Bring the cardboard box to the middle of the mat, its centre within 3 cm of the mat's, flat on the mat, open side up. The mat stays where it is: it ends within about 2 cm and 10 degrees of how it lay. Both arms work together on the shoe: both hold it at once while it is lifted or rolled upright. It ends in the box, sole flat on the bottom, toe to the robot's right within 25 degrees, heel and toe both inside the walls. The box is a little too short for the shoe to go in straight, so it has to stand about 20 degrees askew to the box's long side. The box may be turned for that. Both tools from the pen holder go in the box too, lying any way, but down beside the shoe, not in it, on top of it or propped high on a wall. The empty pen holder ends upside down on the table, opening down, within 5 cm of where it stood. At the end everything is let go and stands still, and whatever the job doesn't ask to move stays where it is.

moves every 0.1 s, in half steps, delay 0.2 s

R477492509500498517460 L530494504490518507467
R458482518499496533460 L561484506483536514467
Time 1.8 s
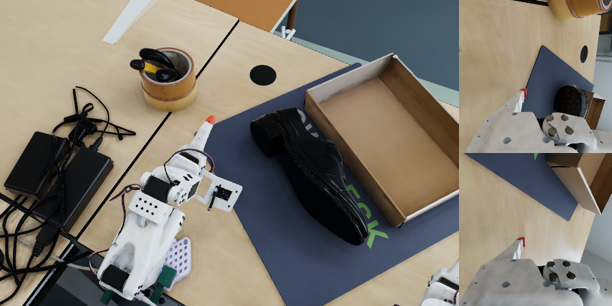C560 R580665290546570555468571437115 L487666339530572563458569441115

R432474526492494548465 L593476510472550523476
R417470534487496554485 L613470515471554530494
R414466536478500551495 L623470517469552534500
R413466535471506544500 L625472515469548537500
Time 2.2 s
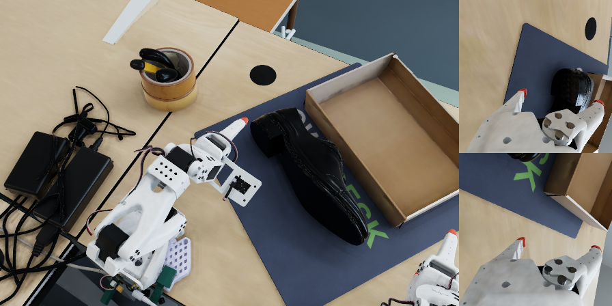C560 R569662295525581554453559434073 L499663341534582545440556443083

R448478522483504523500 L591482510481534526500
R458486526485506516500 L579486507485530521500
R438482538475516520500 L568486508486526520500
R436488552475516514500 L541490504493516510500
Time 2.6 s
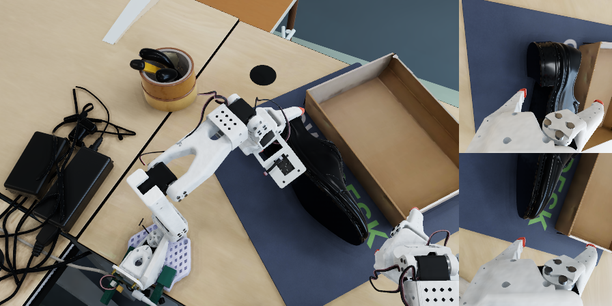C560 R555656301504591540438534429070 L516658344526593524420535451083

R446496559480516509500 L523494500499510504500
R460500550486516506500 L508498497501506501500
R468500541490512504500 L503498497
R482500521496506501500 L501500496
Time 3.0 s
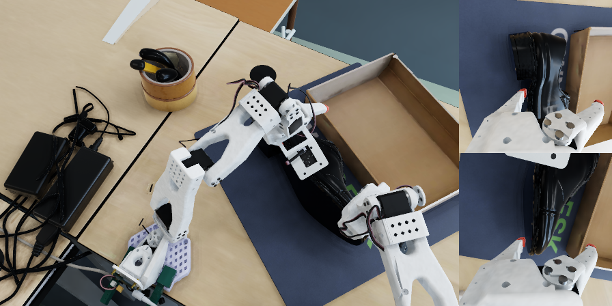C560 R543655311498597525427515434070 L523657345521596518415528455083

R492500506 L501500496
L503500497
L503498497
L501500496
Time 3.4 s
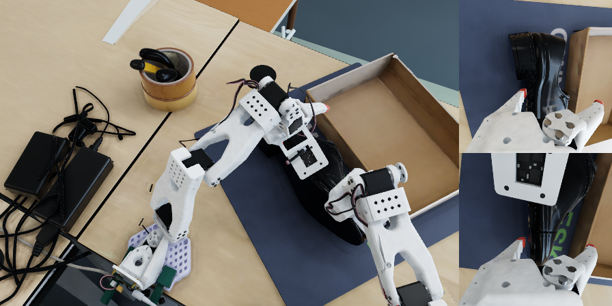C560 R541655315498598522424513436070 L523657345522596518415528456083

L501500496
L504498496
L503498497
L501500496
L501502496
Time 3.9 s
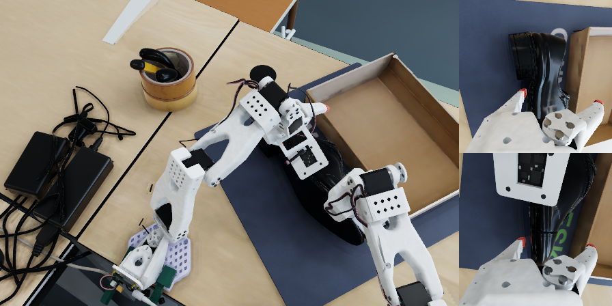C560 R540655315498598522424513436070 L523657345522596518415528455083

L503498497
L501500496
L504498496
R503512500493502499500 L504510499499506504500
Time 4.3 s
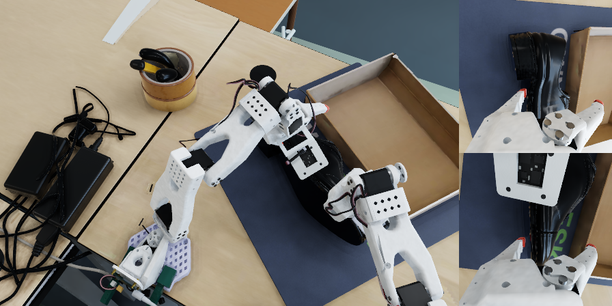C560 R540655315498598522424513436070 L523657345521596518415527455083

R503520500487502496500 L507520498496506507500
R504530501484502496500 L507532498493506510500
R507536501483502495500 L510536498493506510500
R507536501483502495500 L507532498494506509500
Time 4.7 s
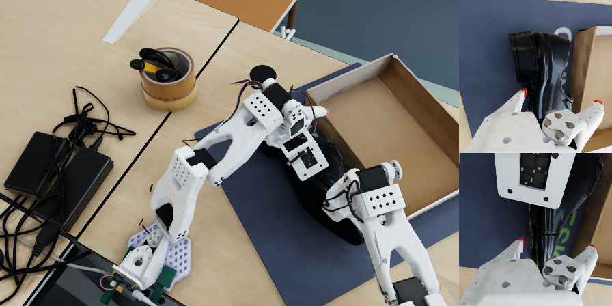C560 R540658315500599516424510436070 L523660345518597516414523455083

R507534504487504496500 L507524498497506506500
R507528504491504497500 L506510497
R506520503 L506504497
R504512504 L506498497
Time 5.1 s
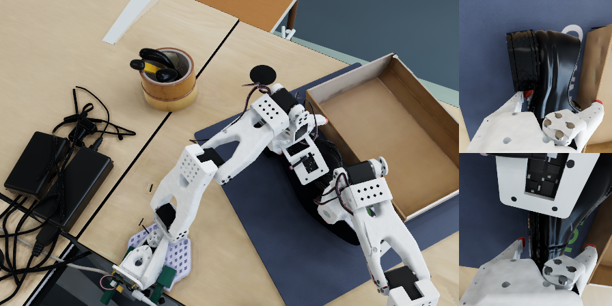C560 R541664314503600504424505436070 L524666345512599511413516454083

R503504503 L504500496
R503500503 L504500496
R503502503 L504498496
R503500503 L506498497
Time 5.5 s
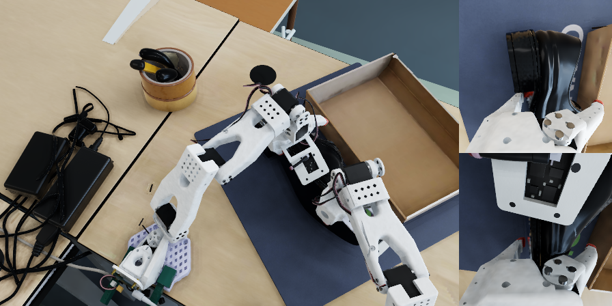C560 R541666314503600503424504436070 L524666346512599511413516454083

R503500503 L504498496
R503500503 L503500497
R503500503 L504500496
R503500503 L504498496
R503500503 L504498496
R503500503 L504500496
R503500503 L504498496
R503500503 L506498497
R503500503 L503500497
R503500503 L504500496
R503500503 L503498497
R503500503500502500460 L504498496500506500460
R503500503500502500460 L503500497500506500460
